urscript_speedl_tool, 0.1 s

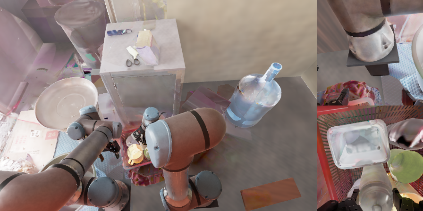R -124 1035 426, -24 97 -4, 13 -1 -99, 59. L -290 937 263, 25 79 -56, -96 25 -8, 88. Camera 1202, -2 83 55, 100 2 0

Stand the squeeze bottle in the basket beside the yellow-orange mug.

speedl(in_tool([0.000, 0.000, 0.000, 0.00, 0.00, 0.00]), a=5) # right
rq_move(41) # right
speedl(in_tool([0.000, 0.000, 0.000, 0.00, 0.00, 0.00]), a=5) # left
rq_move(0) # left
